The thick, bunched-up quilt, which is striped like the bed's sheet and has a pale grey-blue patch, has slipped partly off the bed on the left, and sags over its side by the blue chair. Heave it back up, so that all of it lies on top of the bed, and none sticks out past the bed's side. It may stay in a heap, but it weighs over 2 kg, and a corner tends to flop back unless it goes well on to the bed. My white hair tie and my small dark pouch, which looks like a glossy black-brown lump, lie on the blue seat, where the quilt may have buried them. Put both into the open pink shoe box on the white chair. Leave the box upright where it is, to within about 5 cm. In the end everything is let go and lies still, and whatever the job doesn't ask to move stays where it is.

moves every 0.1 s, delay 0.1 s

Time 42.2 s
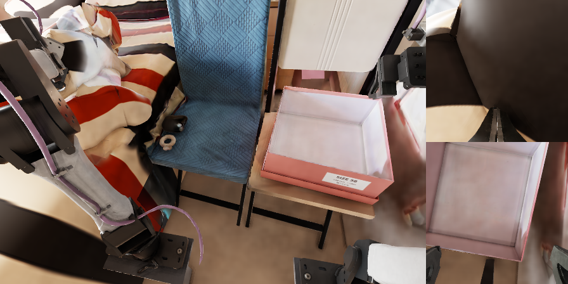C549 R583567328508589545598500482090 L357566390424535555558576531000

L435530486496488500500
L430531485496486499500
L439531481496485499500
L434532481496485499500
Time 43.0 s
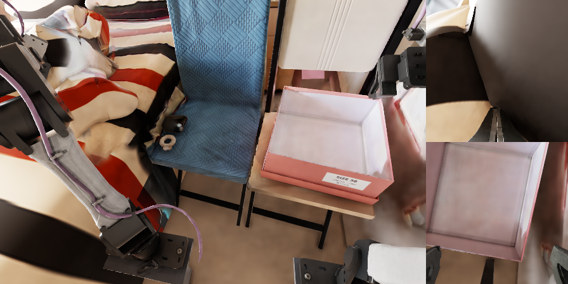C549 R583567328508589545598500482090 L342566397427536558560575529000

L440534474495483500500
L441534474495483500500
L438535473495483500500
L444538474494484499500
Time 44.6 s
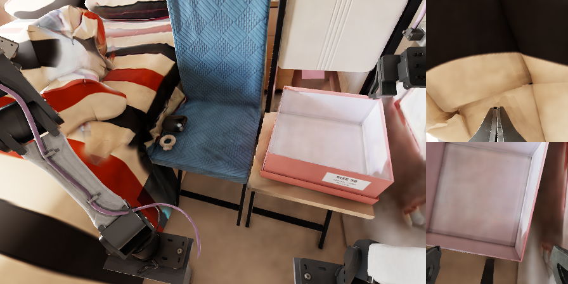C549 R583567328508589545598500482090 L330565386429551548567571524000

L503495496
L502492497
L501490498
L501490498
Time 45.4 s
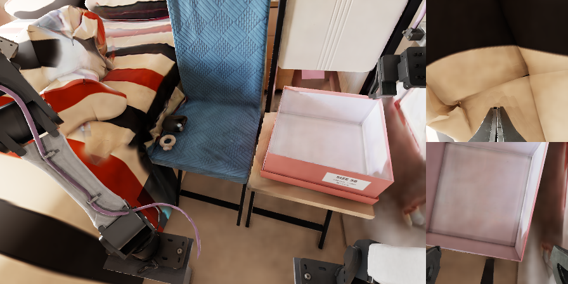C549 R583567328508589545598500482090 L331564384429552548568570523000

L499500501
L499500502
hold
hold
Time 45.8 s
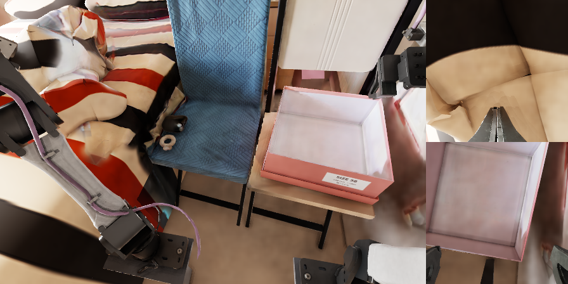C549 R583567328508589545598500482090 L331564384429552548568570523000

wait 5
L514500503497504501514
L529499504494507500511
L542499503491510500508
L540495503493510500500
L543495501492510500510
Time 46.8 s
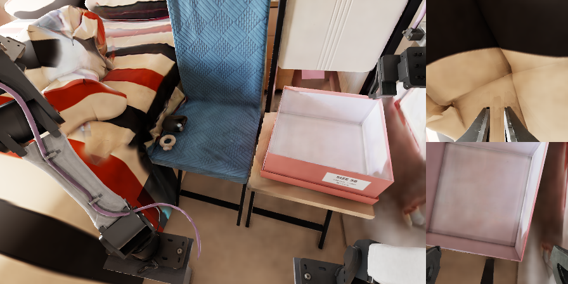C549 R583567328508589545598500482090 L339563386433554550568572514011

L544499500491511499510
L549506499488512498506
L540508499489509498500
L542508499489510498512
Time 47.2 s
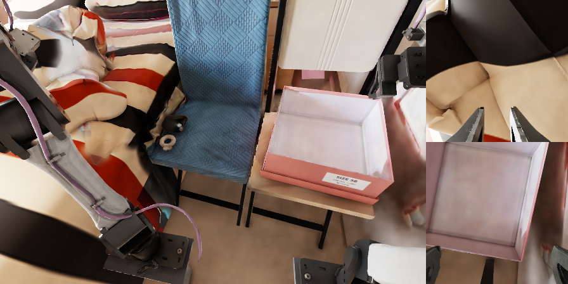C549 R583567328508589545598500482090 L352561387437557553568573502021

L543508498488510498511
L549509496487511498506
L540507496489509498500
L541507495489509498511
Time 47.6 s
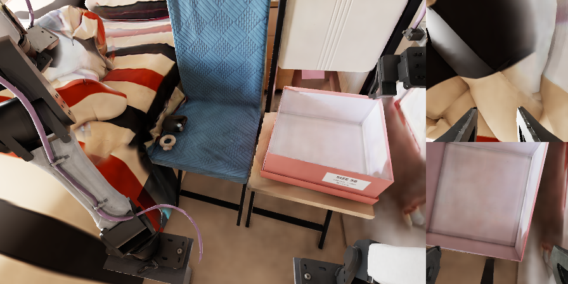C549 R583567328508589545598500482090 L362561389443561555568573491032

L541508494488509498511
L547509494486510498506
L540508494488508498500
L541508493488509499512
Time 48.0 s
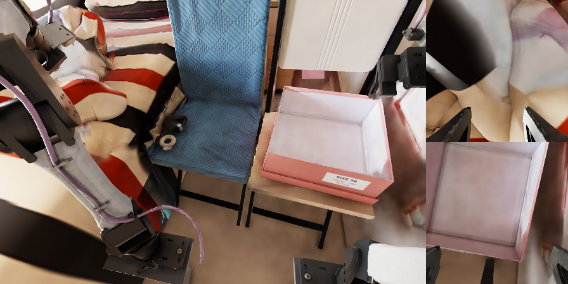C549 R583567328508589545598500482090 L377560390450566556567571476042

L540506492487509499512
L545504492487510500506
L537502492489508500500
L538499492489508500511
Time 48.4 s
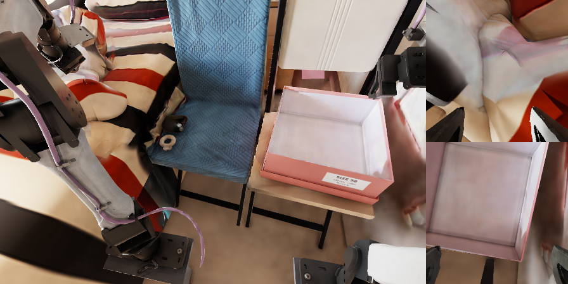C549 R583567328508589545598500482090 L390563392457572555564567462054

L539496491489508500511
L544496492488509500506
L536502492489508500500
L536508492487508500512
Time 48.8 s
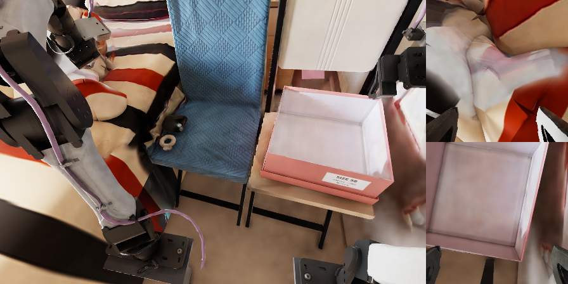C549 R583567328508589545598500482090 L400559392461574555560566454064

L537512492485509500512
L542510493485510500506
L535512495487508500500
L533522495484508500512
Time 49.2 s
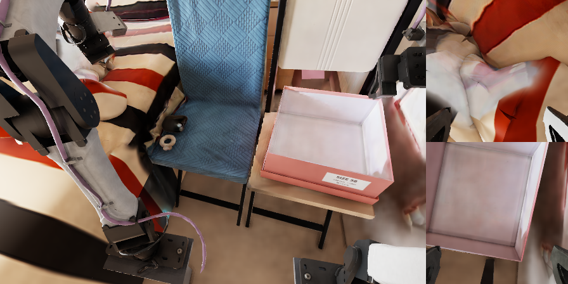C549 R583567328508589545598500482090 L415557392468578554553562442076

L533528495482509500512
L538530496481511500506
L529526495484509500500
L527528493484510500500
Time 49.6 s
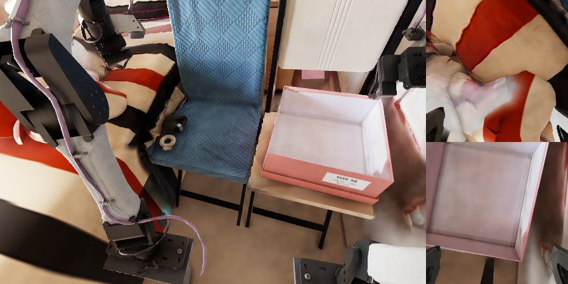C549 R583567328508589545598500482090 L427562393474583549546555430088

L527532494482512501500
L525532495483511501500
L528540496481513500500
L528544495480514500500
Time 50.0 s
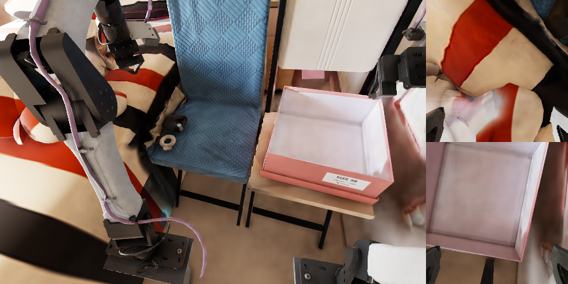C549 R583567328508589545598500482090 L434568394477588542538548421088

L524543494481513500500
L524548494480514499500
L523553493480515499500
L522554491479515499500
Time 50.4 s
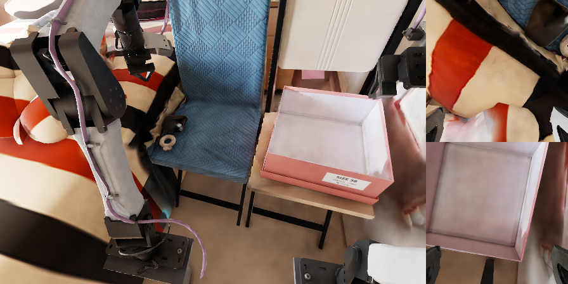C549 R583567328508589545598500482090 L440577395482592535527539412088

L523556493479515499500
L525556495480516499500
L524554493481515499500
L521556492481515499500
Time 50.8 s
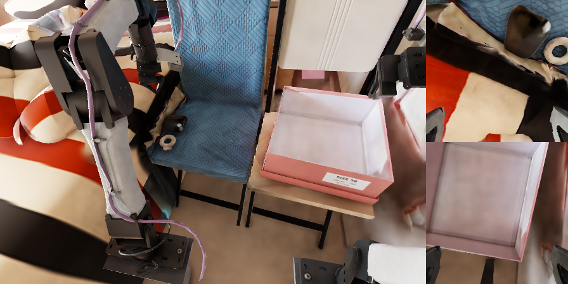C549 R583567328508589545598500482090 L447590395486596524514525404088

L518556493481515499500
L515555493481515500500
L510552492482513500500
L506546490485511500500
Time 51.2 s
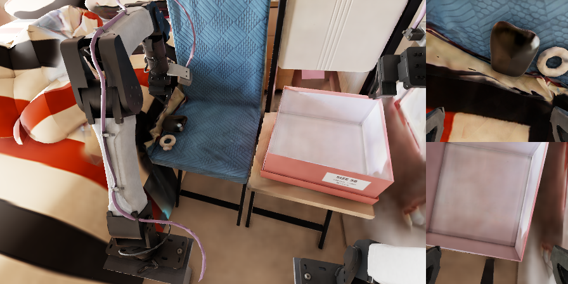C549 R583567328508589545598500482090 L451603397488598514501514401088

L503538489487509499500
L502533488488508499500
L502531489488507499500
L502530487488505499500
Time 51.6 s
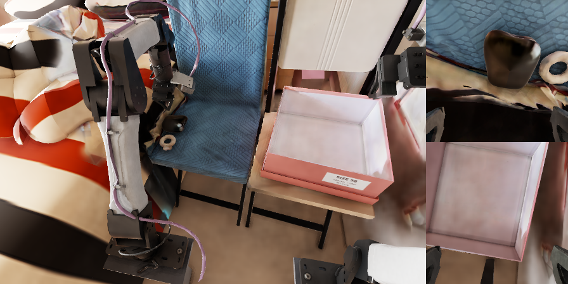C549 R583567328508589545598500482090 L452609398490599511494511401088

L502529486488504500500
L501527485488504500500
L500527485488504500500
L500528484488504500500
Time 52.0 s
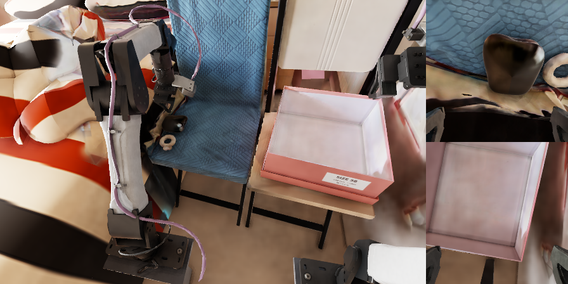C549 R583567328508589545598500482090 L452612398490599510491509401088

L500526484488503499500
L500523483488502499500
L500520483489501499500
L499518483490501500500
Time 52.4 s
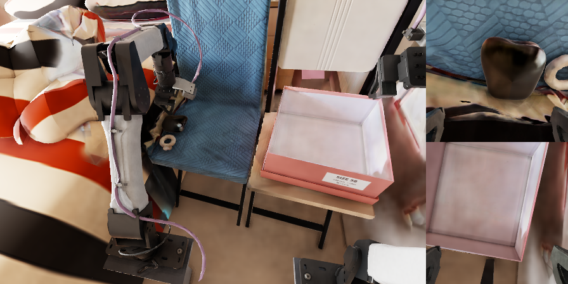C549 R583567328508589545598500482090 L452615398490599509489507401088

L499517483490501500500
L499517483490501500500
L499514485491500500500
L499511487492500500500
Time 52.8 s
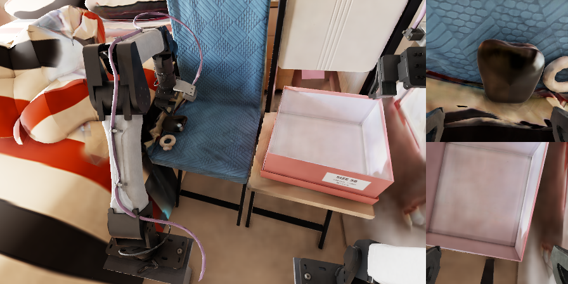C549 R583567328508589545598500482090 L452617397490599505488504401088

L499506491495500500500
L500501494
L500499497
L500498499
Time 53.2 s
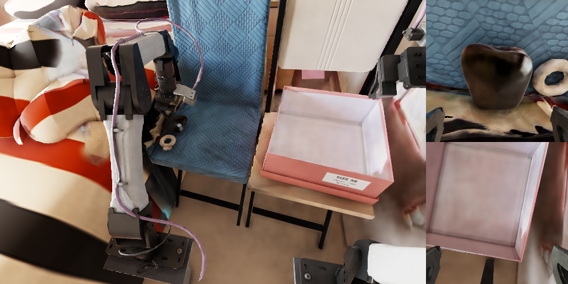C549 R583567328508589545598500482090 L452619395490600500488499401088

L500497501
L500497501
L500497501
L500497501
L500497501
L500497501
L500497501
L500497501
L498512503501500504500
L497526504502500508500
L495534505503501511500
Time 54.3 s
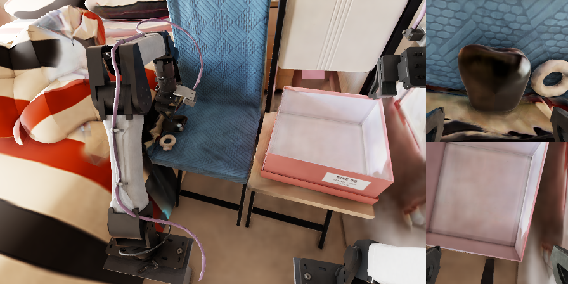C549 R583567328508589545598500482090 L451621394489599499488498401088

L494533508504500510500
L496528512505500507500
L497524513505500504500
L497520510503500503500
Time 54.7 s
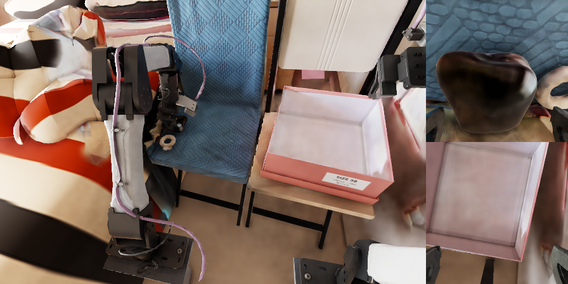C549 R583567328508589545598500482090 L450630394483599501487499401088

L498521507502500503500
L498521505
L498522504
L498521504
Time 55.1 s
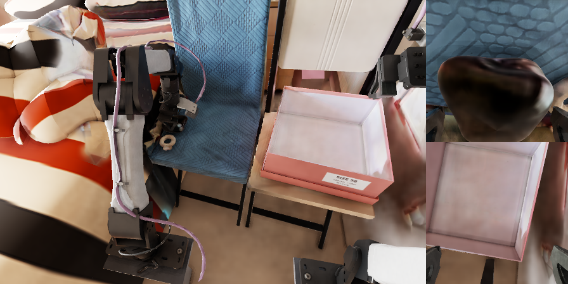C549 R583567328508589545598500482090 L450633395483598503487501401088

L497520504
L497520502
L497520502
L496517502
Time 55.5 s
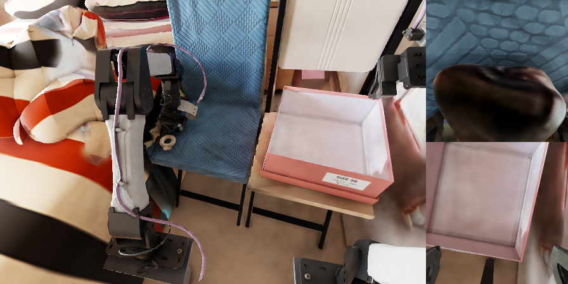C549 R583567328508589545598500482090 L450636395483598503487501401088

L497514502
L497512501
L497512501
L497511500
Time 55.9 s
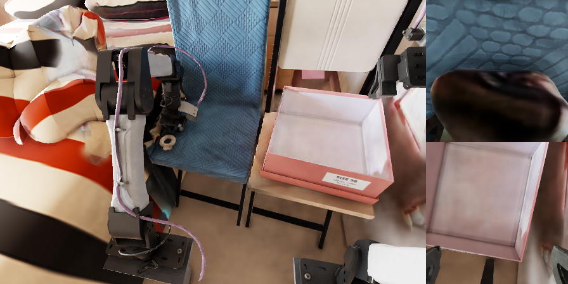C549 R583567328508589545598500482090 L450637395483598504487502401088

L496511501
L497510500
L498507500
L499502500
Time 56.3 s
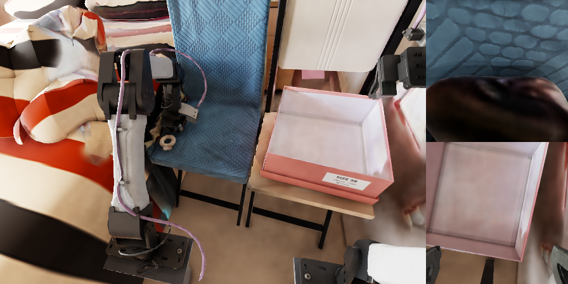C549 R583567328508589545598500482090 L449640395481598502487500401088

hold
hold
hold
L500499500500500500495
L501499500500500500495
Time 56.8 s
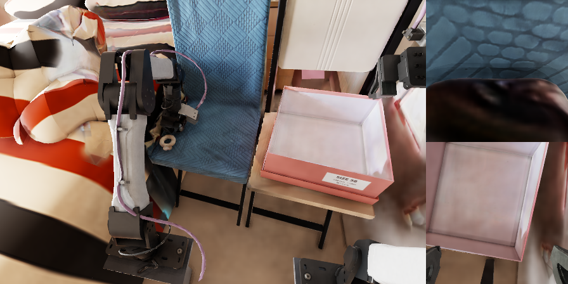C549 R583567328508589545598500482090 L449640396480598503487500401086

L501499500500500500492
L500499500500500500492
L501499500500500500492
L500499501500500500492
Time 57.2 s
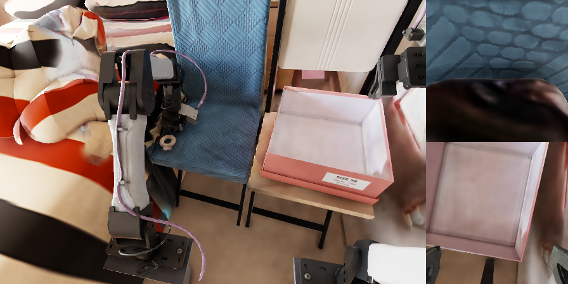C549 R583567328508589545598500482090 L449640395480598503487500401078

L500499500500500500492
L501499501500500500492
L501499501500500500492
L500499500500500500495
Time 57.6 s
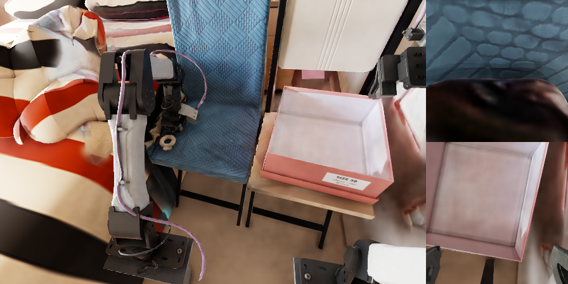C549 R583567328508589545598500482090 L449640395480598503487500401074

L500499501500500500495
L513488498500500500506
L525477495
L537467492501499499500
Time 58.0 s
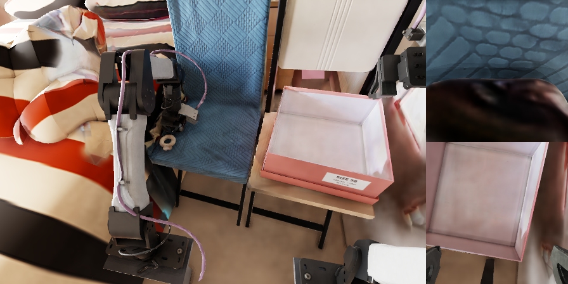C549 R583567328508589545598500482090 L450639395480598501487499401074

L545459492502499498500
L551450490504496494500
L554441490506493490500
L558436488508491486500
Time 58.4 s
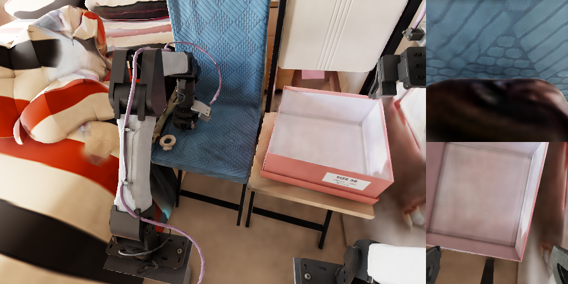C549 R583567328508589545598500482090 L463633392481598500486498401074

L562435487508490484500
L564438485507490483500
L565441485507490483500
L564442484506490482500
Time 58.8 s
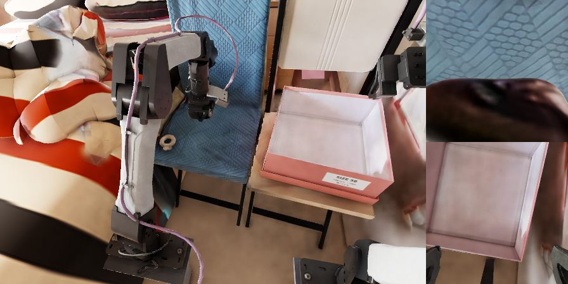C549 R583567328508589545598500482090 L485617389494600507493506400074

L563441484506490482500
L557445486506490483500
L550450487505491485500
L544457487504492486500
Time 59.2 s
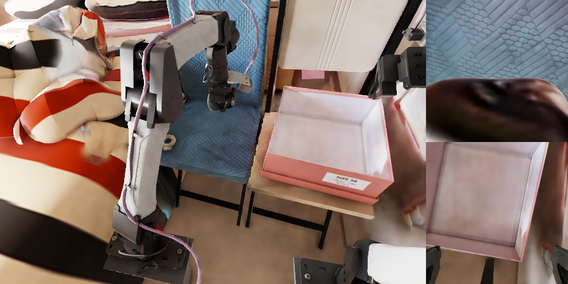C549 R583567328508589545598500482090 L503604386506599512500512401074

L531466490503493489500
L533474490503494489500
L537478489503494489500
L545476489504494487500
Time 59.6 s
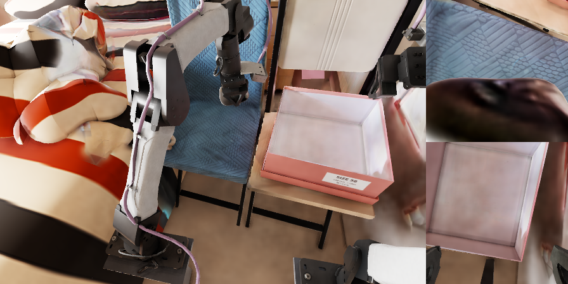C549 R583567328508589545598500482090 L512598382511598513506513401074

L540477492504496488500
L542480493504496487500
L543486494504496487500
L548489494504495487500
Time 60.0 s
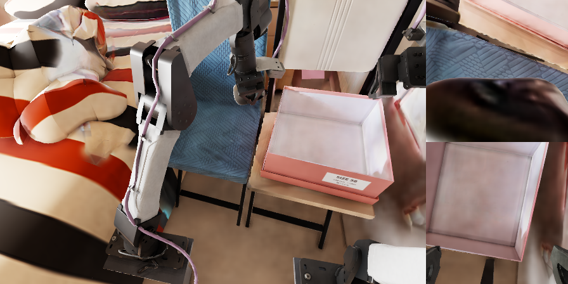C549 R583567328508589545598500482090 L522594378517597515509514401074

L542490497505496488500
L546492496505497488500
L547493497505496487500
L552495495505496486500
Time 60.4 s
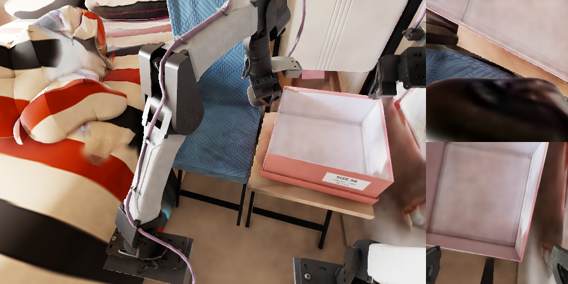C549 R583567328508589545598500482090 L534593374523595519512516402074

L543495498504496488500
L545496497504497488500
L547497497504496488500
L553495497505496486500
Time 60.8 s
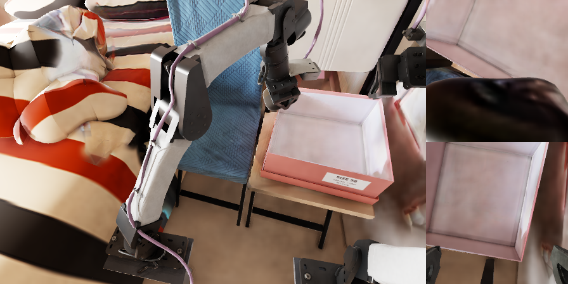C549 R583567328508589545598500482090 L545596370528594520515516402074

L545490499506496487500
L546489499507496486500
L547490500507495485500
L553494500507495484500
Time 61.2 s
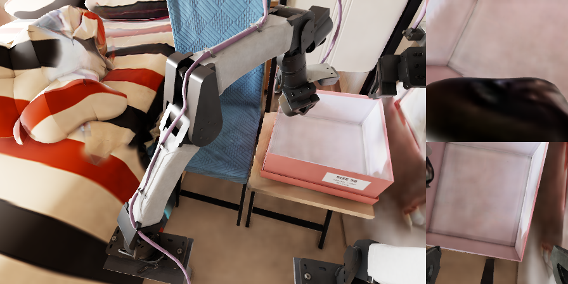C549 R583567328508589545598500482090 L556597366535591522518517403074

L543496502506496487500
L541506501505497490500
L538512502504497492500
L540516502504497493500
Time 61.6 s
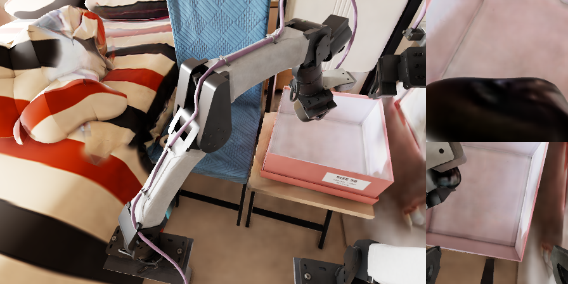C549 R583567328508589545598500482090 L566602363538590523520516404074

L533509504504497493500
L528512503503498494500
L524515503502498495500
L524521504502498496500
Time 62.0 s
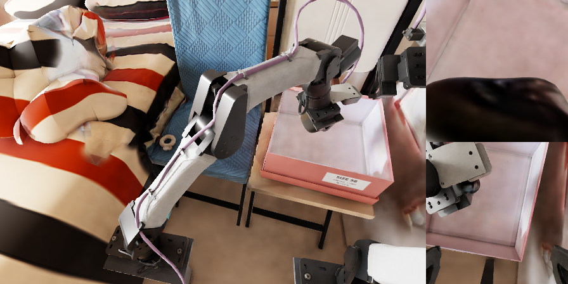C549 R583567328508589545598500482090 L571612361536591522521515403074

L522517505502498495500
L522520503502499496500
L522517503502499496500
L522517504503499495500
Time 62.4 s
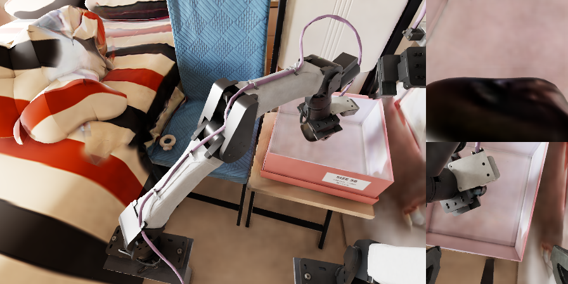C549 R583567328508589545598500482090 L573622361532592521522514403074

L520515503502499496500
L518511503502499496500
L516507504502499496500
L513505503502499496500
